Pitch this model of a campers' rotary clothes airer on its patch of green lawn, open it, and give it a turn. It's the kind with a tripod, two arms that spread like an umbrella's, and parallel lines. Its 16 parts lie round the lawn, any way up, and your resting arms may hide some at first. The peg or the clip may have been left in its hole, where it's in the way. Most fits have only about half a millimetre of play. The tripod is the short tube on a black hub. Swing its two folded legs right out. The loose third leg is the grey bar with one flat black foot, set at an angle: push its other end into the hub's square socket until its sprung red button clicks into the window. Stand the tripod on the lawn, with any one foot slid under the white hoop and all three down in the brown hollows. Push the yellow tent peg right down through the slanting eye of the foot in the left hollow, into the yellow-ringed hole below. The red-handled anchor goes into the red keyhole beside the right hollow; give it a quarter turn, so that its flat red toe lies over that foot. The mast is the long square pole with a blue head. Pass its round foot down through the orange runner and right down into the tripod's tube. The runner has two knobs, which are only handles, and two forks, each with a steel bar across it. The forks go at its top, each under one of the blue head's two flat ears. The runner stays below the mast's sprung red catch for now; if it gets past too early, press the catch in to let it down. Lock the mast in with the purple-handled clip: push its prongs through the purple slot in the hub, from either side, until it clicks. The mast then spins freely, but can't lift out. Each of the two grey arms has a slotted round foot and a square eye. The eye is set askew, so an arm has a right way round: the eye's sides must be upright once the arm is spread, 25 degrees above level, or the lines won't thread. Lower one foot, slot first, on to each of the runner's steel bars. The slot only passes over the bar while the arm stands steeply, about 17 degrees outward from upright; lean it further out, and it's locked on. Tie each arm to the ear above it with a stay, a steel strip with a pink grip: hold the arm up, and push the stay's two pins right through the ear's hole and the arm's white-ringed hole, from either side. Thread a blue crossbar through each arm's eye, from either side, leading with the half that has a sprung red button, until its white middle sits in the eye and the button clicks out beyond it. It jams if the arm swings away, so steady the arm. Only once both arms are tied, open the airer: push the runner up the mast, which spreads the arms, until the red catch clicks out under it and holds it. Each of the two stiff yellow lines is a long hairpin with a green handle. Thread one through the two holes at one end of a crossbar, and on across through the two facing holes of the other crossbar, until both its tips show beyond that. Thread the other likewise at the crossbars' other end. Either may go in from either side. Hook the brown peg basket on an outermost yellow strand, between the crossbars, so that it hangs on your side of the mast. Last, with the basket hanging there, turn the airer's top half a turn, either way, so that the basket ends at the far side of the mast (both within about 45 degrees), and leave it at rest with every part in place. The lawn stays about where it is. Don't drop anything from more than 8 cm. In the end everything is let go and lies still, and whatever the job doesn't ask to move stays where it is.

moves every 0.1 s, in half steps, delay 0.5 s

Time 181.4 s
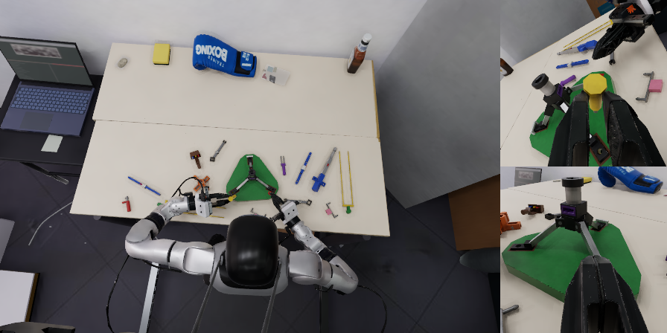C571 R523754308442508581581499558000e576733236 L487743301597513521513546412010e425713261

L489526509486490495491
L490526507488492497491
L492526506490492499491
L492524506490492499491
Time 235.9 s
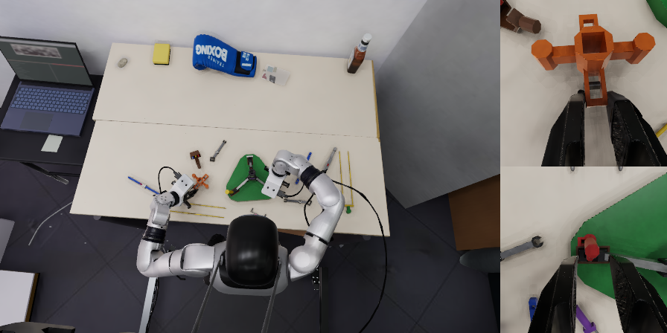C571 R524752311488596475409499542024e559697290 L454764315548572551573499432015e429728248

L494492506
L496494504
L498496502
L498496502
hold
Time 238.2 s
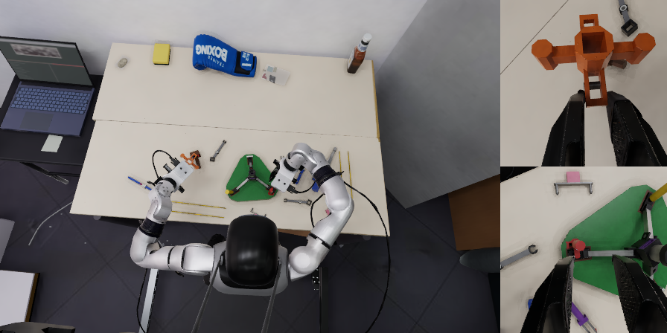C571 R525738312461588472416478549029e565694286 L444743331516565574568547444015e426720256

R500468500494508530500e507496492 L493440524534496538490
R500468500494508528500e507494492 L499438520534496536490
R502470500492510529500 L501440516536496536490
R502472498492510529500 L505438514536498536490
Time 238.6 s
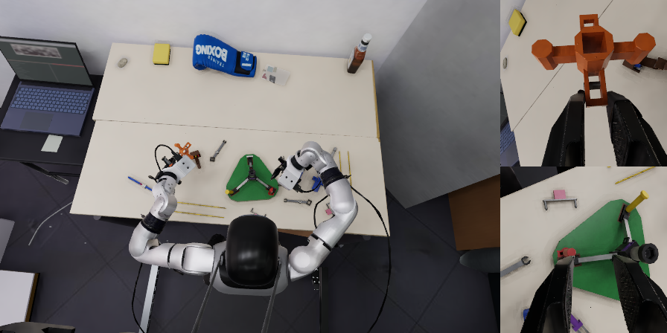C571 R525732311446579471423467554029e568694284 L440735337500553585557570456015e426718259

R502472498492510529500 L509438511536498536490
R500468498494508528500 L513434509538500536490
R498468498494508528500 L514436505538500536490
R498468498494508528500 L516436503538500536490
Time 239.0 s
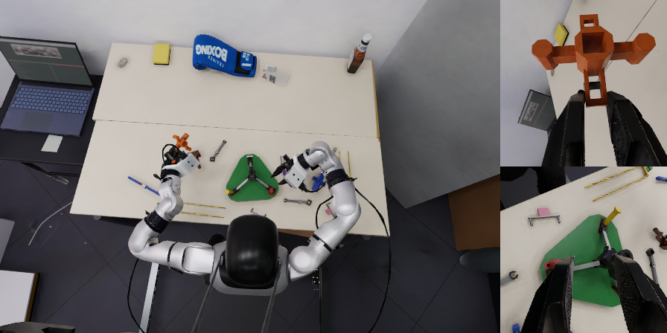C571 R525726311432567472432456559029e570694283 L441725341490535593541587472015e426716262

R500468498494508528500 L518434503540500536490
R500468498494508528500 L520434501540502536490
R500468498494508528500 L522436499538502534490
R498468498494508530500 L526436496538502534490
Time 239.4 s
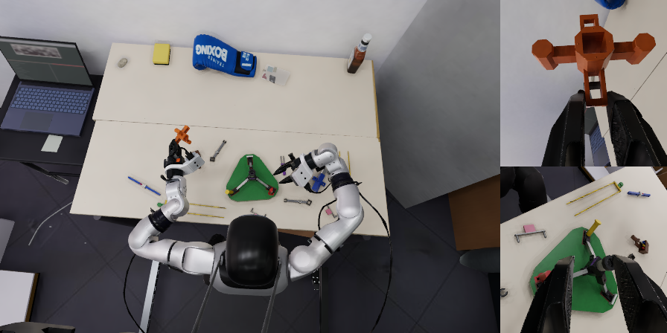C571 R525721311420554474444448564029e572696281 L443716343486513598522597490015e426715264

R498468498494508530500 L526436496540502534490
R500468498494508530500 L524440495540502536490
R500466498494508528500 L526440492540502536490
R500478500495504520500 L520458495528502524490
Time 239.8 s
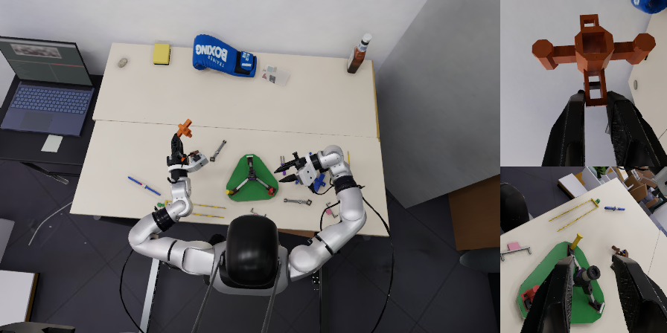C571 R525715311411540477456442569029e574697279 L447705343488489599503599512015e426714266

R500490500497502510500 L510476497515500513490
L502490498506500504490
L502490498506500504490
L500490498
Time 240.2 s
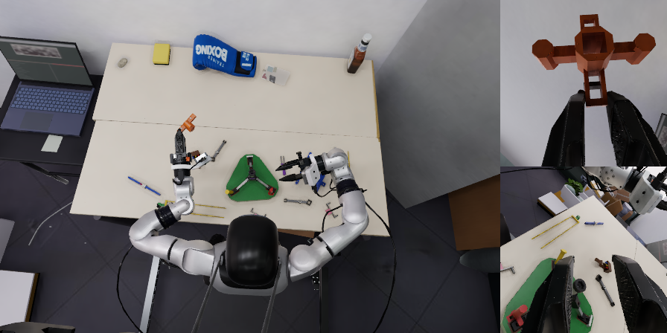C571 R525710311405524481470438573029e576698277 L452695343495466594485593533015e427713268

L500490498
L500490498
L498488500
L498490500
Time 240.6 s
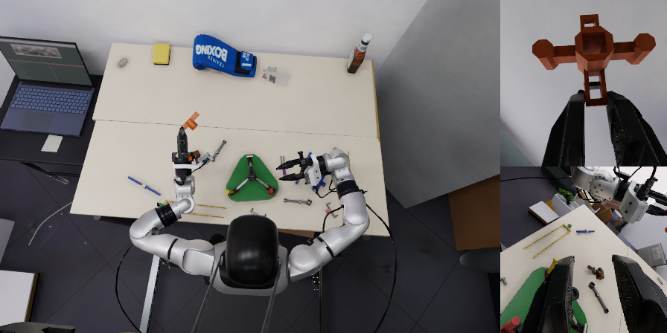C571 R525708311404520481472438573029e576698276 L453694343498462592481591537015e427712269

L498490498
L498488498
L500488498
L500488498
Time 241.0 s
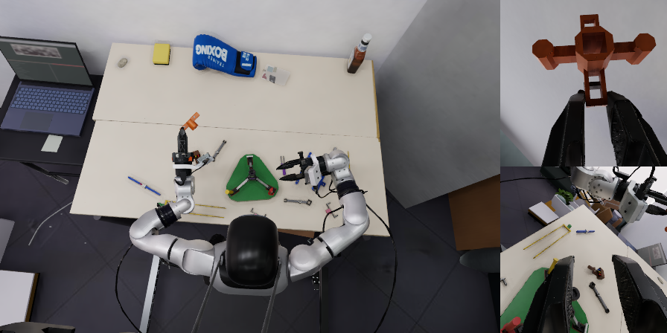C571 R525709311404519481473438574029e576698276 L453694343498462592481591537015e427712268

R500488500499502510500 L512472495517500513490
R500476500497506518500 L524454493529502522490
R498466498496508526500 L531446488538504532490
R496462498496508526500 L533452486538506534490
R496462498496506528500 L537456484538508534490
R498462498496506528500 L537456484538508534490
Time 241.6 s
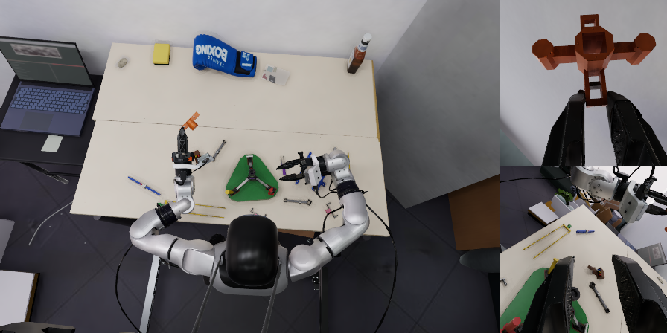C571 R525708311403518481474438574029e576698276 L454693342499460592480590539015e427712269

R496462498496508528500 L539460482538508536490
R496460496496508526500 L541464481538508536490
R488460497496506526500 L541470479538508534490
R482458497496506526500e507512492 L541474477538508534490
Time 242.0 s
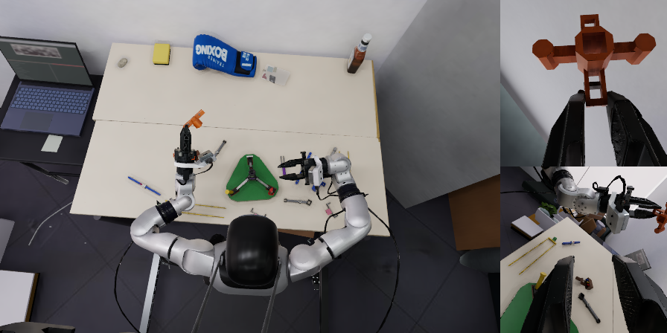C571 R525702311401502487488437577029e578699274 L459684341511443581467575557015e428712270

R486474497497504516500e506514494 L543480475536510534490
R492488495 L545482475536510536490
R496494496 L545486475534510536490
R496500496 L544490473534510534490
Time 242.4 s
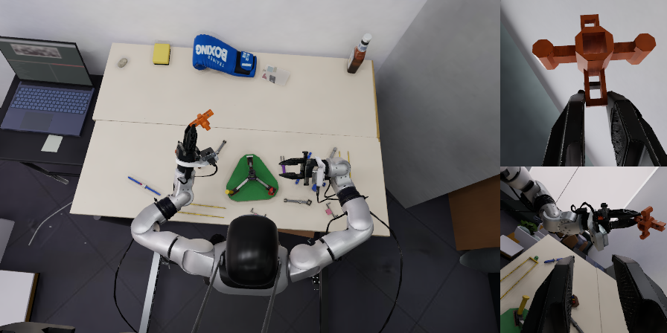C571 R525696311401485492503439579029e579699272 L466678338527430566459553574015e428711272

R496502496 L544494471534512534490
R496504496 L544496471534512534490
R498504498 L544502471532512534490
R498504498 L544506471532512534490
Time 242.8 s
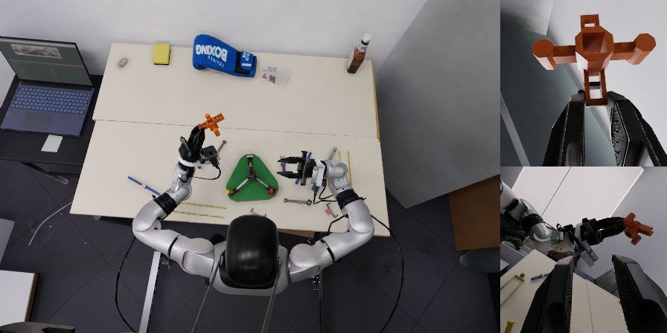C571 R523692311403477495510441580029e580701271 L473674333546425548456528585015e429710274

R498504498 L544510469532512536490
R498504498 L546510467532510536490
R498502498 L546514467532512536490
R498502498 L546518467532512534490
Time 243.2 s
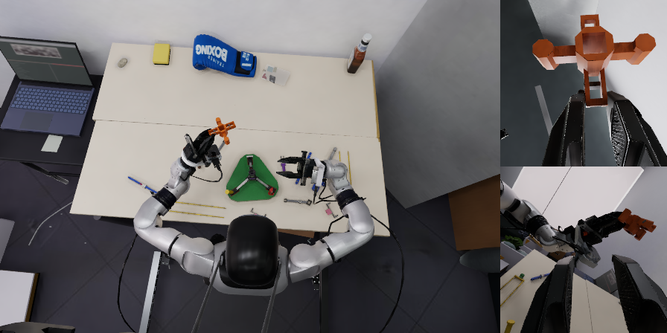C571 R523692311403477495510441580029e580701271 L480673328563428529460502592015e430709276

R498502498 L546522467530512534490
R498502498 L546524465530512534490
R498502498 L544526465528512532490
L540526469526510528490
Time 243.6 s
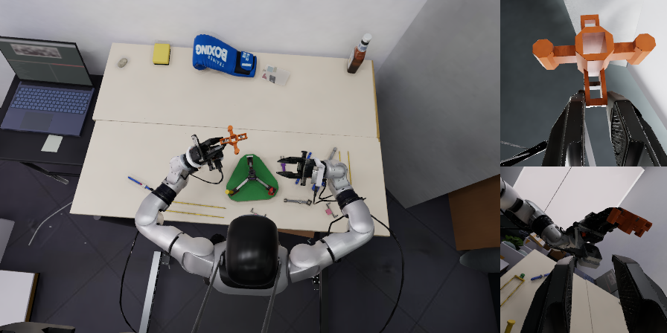C571 R523692311403477495510441580029e580701271 L489675321579439509471476593015e432708278

L533522476520508525490
L527518480515506519490
L521514487513506515490
Re500510500 L517510487511504511490
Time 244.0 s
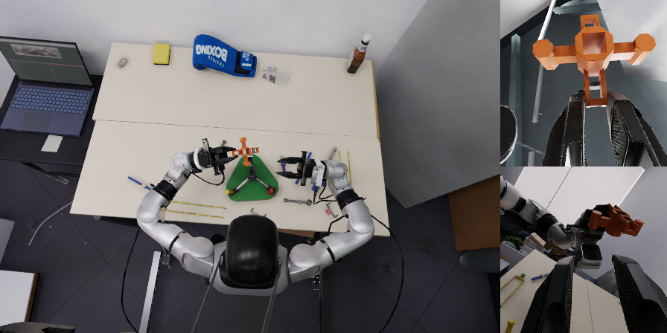C571 R523692311403477495509441580029e580701271 L497679314590456492486455588015e433706280

Re500512500 L515506489509504509490
L513506491508502507490e504482504
R498496500 L514504493508504507490e504480506
L512508493508504507490
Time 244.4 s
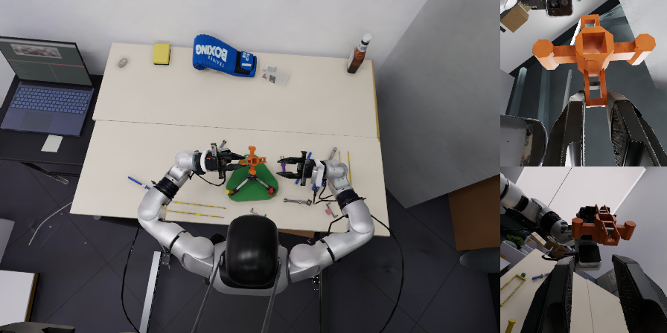C571 R523692311403478494509441580029e580701271 L501682310594469484496445583015e434705282

L508506496504502504490
L504500498
L502496500
L502494502
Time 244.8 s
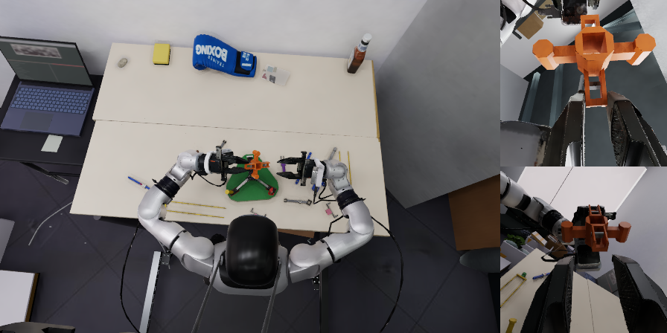C571 R523692310403478494508440580029e580702271 L504684308595477480502440580015e434703282

L502494502
L500494502
L500494502
L500494502
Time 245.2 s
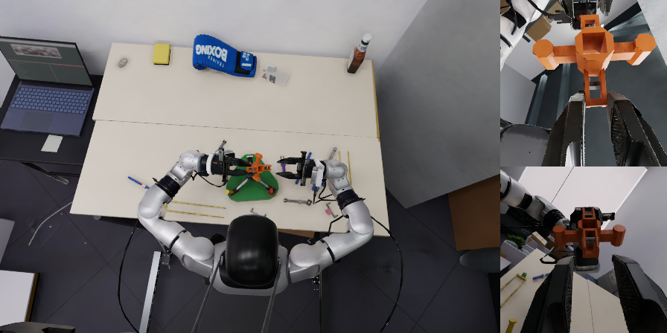C571 R523692310403478494508440580029e580702271 L505685307595479478505440580015e435702283

L500494502
L500494502
L500496502
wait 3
R486498499
R476496497
R470494494502496498500
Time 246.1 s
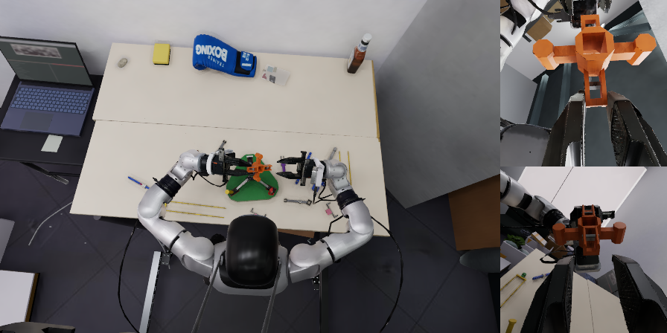C571 R523692310403478494509441580029e580702271 L505685307595479478504439579015e435702283

R472496494
R476496495
R486498495
R486498495
R484498495
R482496495
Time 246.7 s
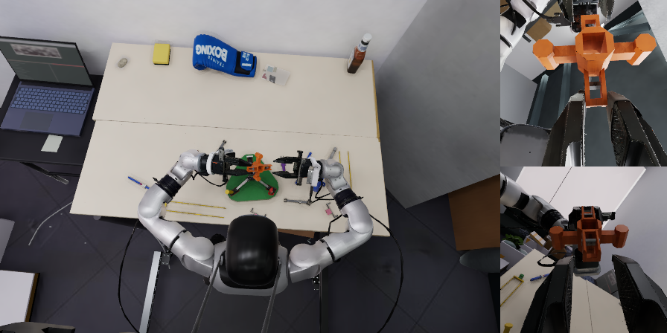C571 R519691311403478494508440579029e579702272 L505685307595479478504439579015e435702283

R482496495
R488498497500498498470
R494498496500498498470
R496498496500498500485
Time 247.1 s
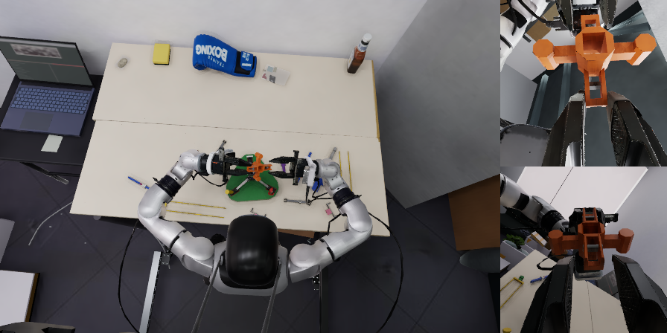C571 R516691310403478494508440580029e579701273 L505685307595479478504439579015e435702283

R498500496500498500485
R498500496500498500485
R498500496
R498500496
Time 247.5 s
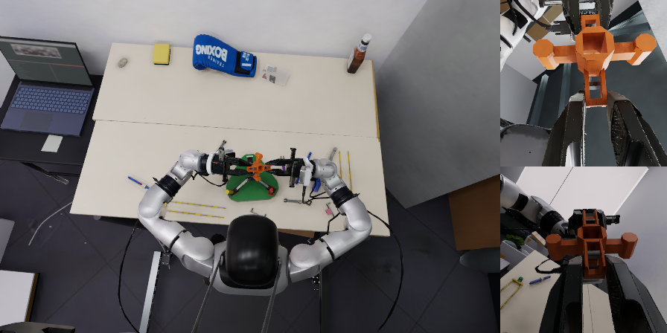C571 R515691310402479494508440580015e579701273 L505685307595479478504439579015e435702283

R498500496
R498500496
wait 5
L500500500500500500514
L500500502500500500512
L500500502500500500509
R500498504
R500498504
R500498504
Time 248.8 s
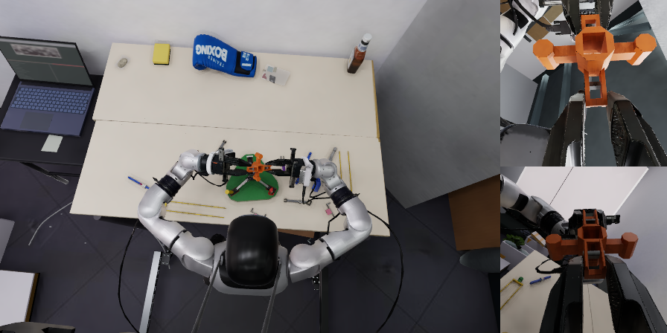C571 R514691310403479494508440580015e579701273 L505685307595479478505439579016e435702283

R502498504 L488504501
R502498504 L480506503
R502498502 L474508506
R502498504 L480502503
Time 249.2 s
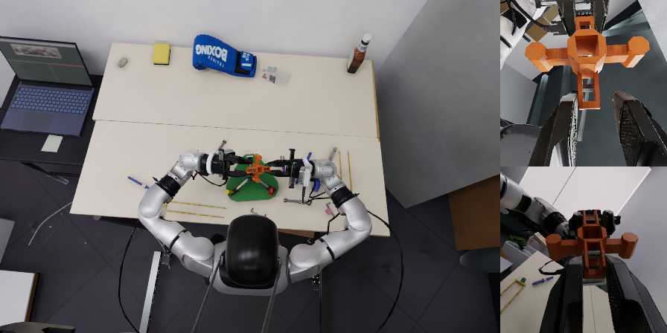C571 R514691310403479493507440580015e579701273 L505684307595478478504438579025e435702283

R504498504 L482500503
R504498504 L482502503
R504500504 L480502505
R504500504 L480502503
R504500506 L480502503
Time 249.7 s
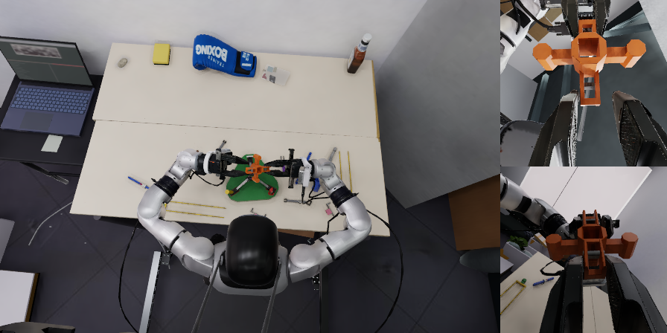C571 R514691309403479492506440580015e578701274 L502686308595479478505439579025e434702282

R504500504 L484502503
R504500504 L488502503
R504500504 L492500500e498490496
R504500506 L494500500e498490496
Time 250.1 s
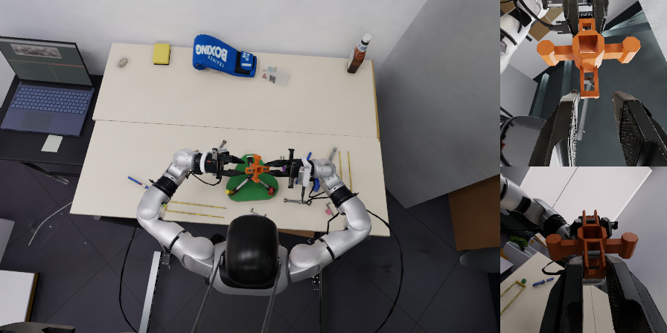C571 R514691309403479492506440580015e578701274 L500686308595479477505439579025e434702282

R504500506
R504500504 L498504500
R504500504
R504500504
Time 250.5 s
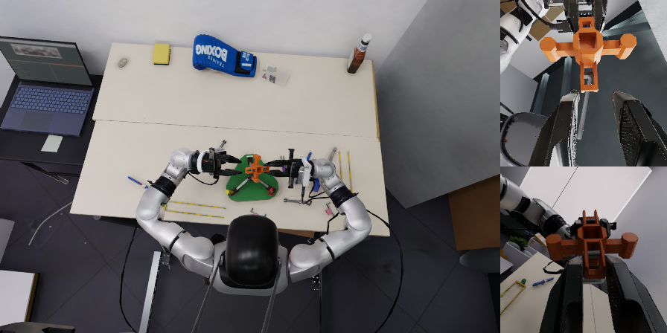C571 R514691309403479492506440580015e578701274 L498686309595478477505439579025e433702281

R504500504
R504500504
R504500504
R504500506
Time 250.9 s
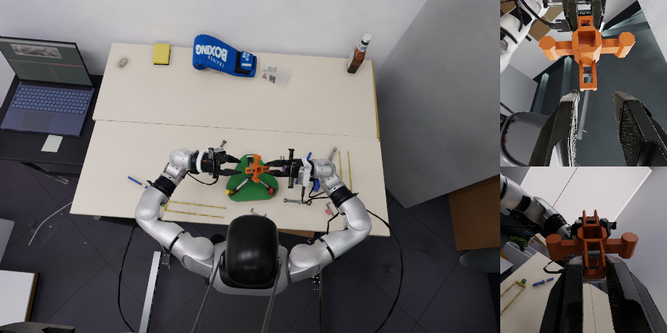C571 R514691309403479492506440580015e578701274 L498686309595478478505439579025e433701281

R504500504
R504500504
R503518512492504493490 L479498515486498493475
R501538520483504485490 L458496531473496484475
R501554524477504479490 L456490539462496476487
R502556526475504480490 L464482538462496474500
R502556526475504480490 L474480536462496472500
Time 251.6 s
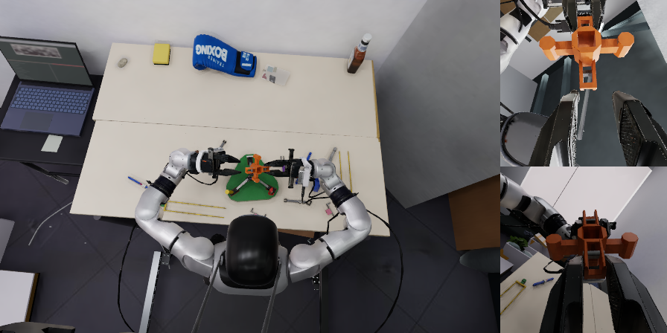C571 R514691309403479492506440580015e578701274 L497686309595478478504439579025e433702281

R502556526475504480490 L476482536462496472500
R502556526475504480490 L480484533460496472500
R502556526475504480490 L484484531460498474500
R504558526477504479490 L486486529460498474500
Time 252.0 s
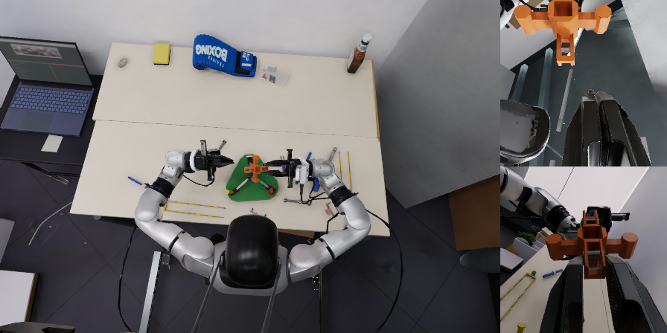C571 R513698312401487494501449586015e578701274 L491685314592464486496455589000e432704280

R504558526477506479490 L486488529460498474500
R504560526477506477490 L488494525460498474500
R504560526477504477490 L489500523460500474500
R504562526477504477490 L491506519460502476500
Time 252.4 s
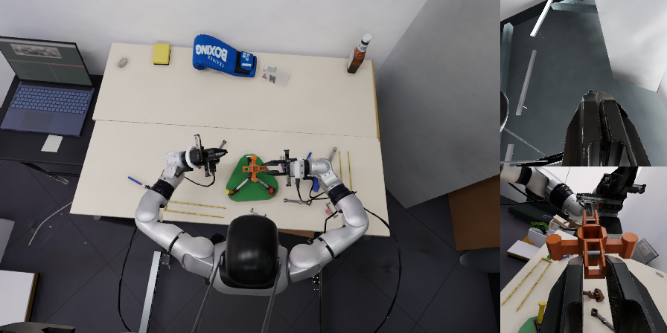C571 R512707315400498495496463593015e576702276 L487683321585448500487478597000e432705279

R506562526477504477490 L493508518458502477500
R507562524477506479490 L495514514458502477500
R507560524479506479490 L495516512460504476500
R509558521483504483490 L497520510460504476500
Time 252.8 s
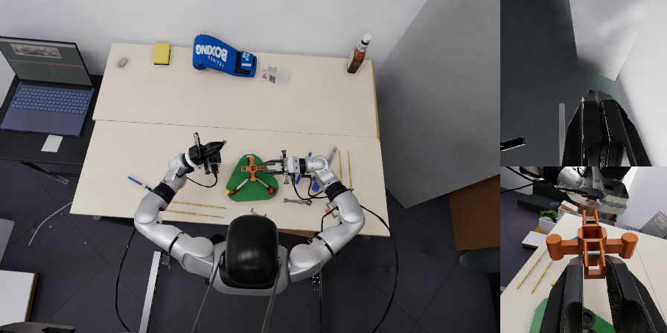C571 R511717319401510495492478597015e574703279 L484682326576437516483505598000e431706278

R509556517487504485490e483528511 L499522510460506476500
R511536513493504490490 L500526506461506478500
R511516509498504494490 L500528504461506478500
R509500509 L502532502461508478500
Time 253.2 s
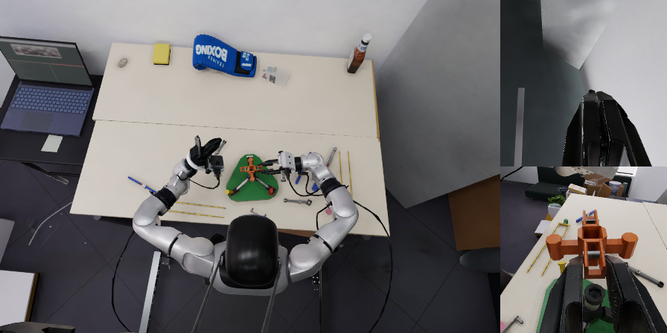C571 R510727322402520493492493599015e570706282 L483685330567434534485533593000e430708276

R506502506 L502532502460508476500
R506502504 L504530502463506478500
R506502504 L506528498469506482500
R506502504 L506522498475506486500
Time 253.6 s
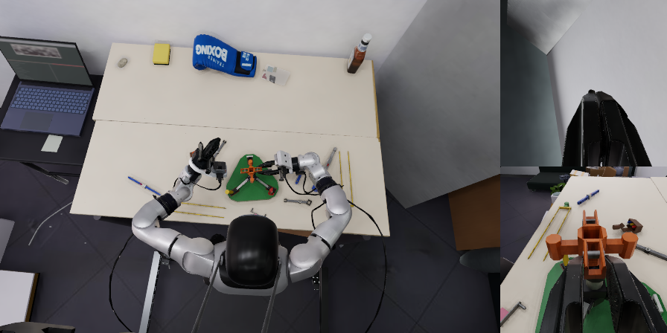C571 R511734324404525492492499600015e568709284 L482690332558436550492557582000e429709274

R506502504 L504512496485506491500
R506502504 L506510496488506493500
R506502504 L506512494488506493500
R506502504 L508514494485506491500
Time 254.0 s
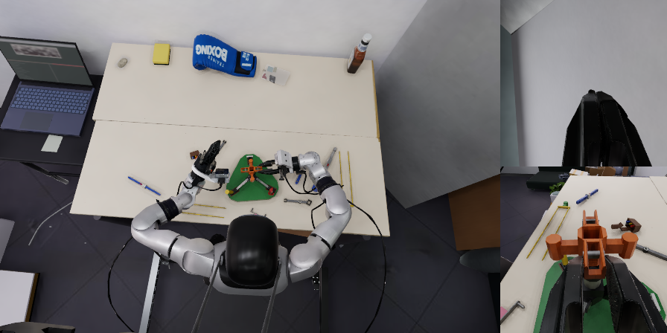C571 R511734324404526492492499600015e568709284 L482696333551442563502575567000e428710272

R506502504 L506514494485506491500
R506502504 L508514494485506491500
R506502504 L508508494492504495500
R506502504 L508502494
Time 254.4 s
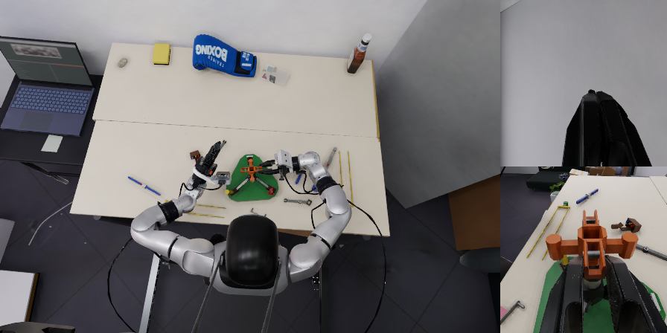C571 R511734324404526492492499600015e568709284 L481699333549446568508581559000e428711271

R506502504 L506498494
R506502504 L506498494
R506502504 L506498494
R506502504 L506498494
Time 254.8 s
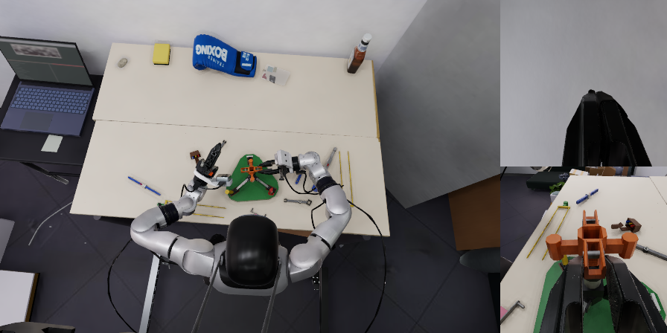C571 R511734324404526492492499600015e568709284 L481702333547450573512585551000e428711271

R506502504 L506498494
R506502504 L506498494
R506502504 L506498494
R506502504 L506498494
R506502504 L506498494
R504502504 L504498496
R504500504
R504500504
R504502502
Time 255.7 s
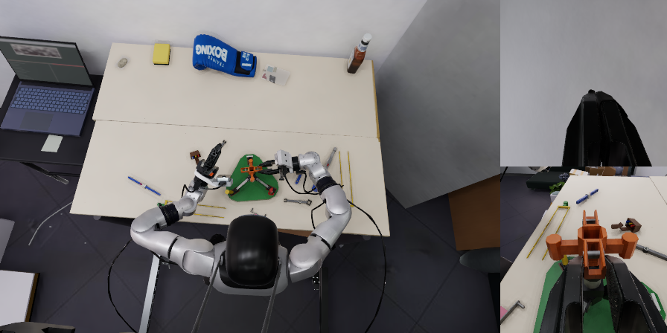C571 R511734324404526492492499600015e568709284 L482702333547450573513585550000e428711271

hold
hold
hold
hold
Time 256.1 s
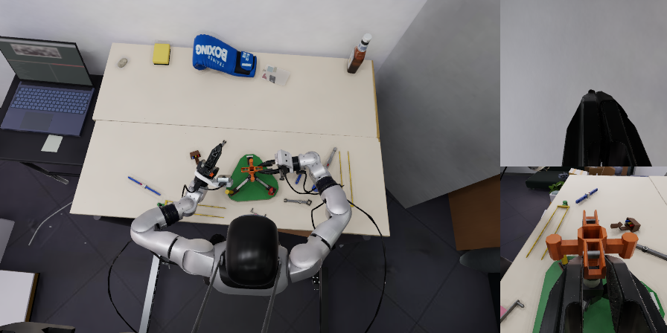C571 R511734324404526493492499600015e568709284 L482701333547450572513585551000e428711270

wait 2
L500516500486504493500
L502532500471506484500
L504542500459508479500
L504542500458508477500
L506542498458508477500
L506542496458508477500
L510542493458510475500
L509542491458512475500
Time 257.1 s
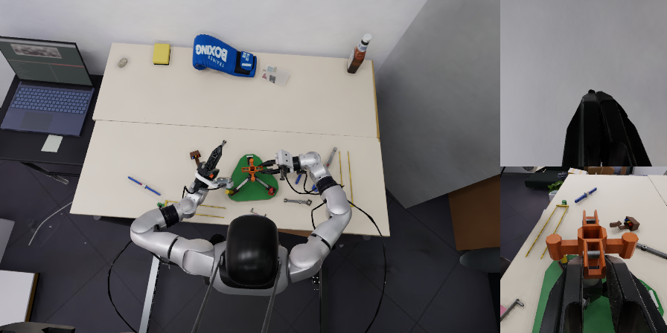C571 R511734324404526493493499600015e568709284 L482706333546456577520590539000e427712270

L511540489458512475500
L511540487458512473500
L513538485460512472500
L513538483460512472500
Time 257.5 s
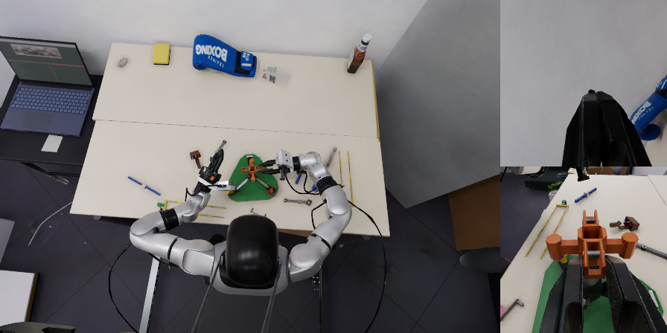C571 R511734324404526493493499600015e568709284 L483713332544469584534593516000e427713268

L515536481462512472500
L517536479462512470500
L519536477462514470500
L519534477462514470500
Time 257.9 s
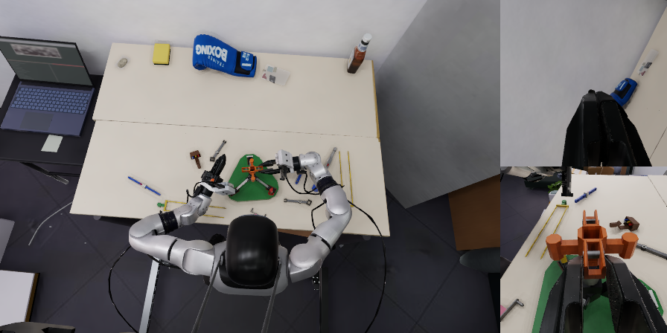C571 R511734324404526493493499600015e568709284 L484720330546483587549587491000e426713266

L518532475462514468500
L516532475462512468500
L518532473462512468500
L518532471464512468500
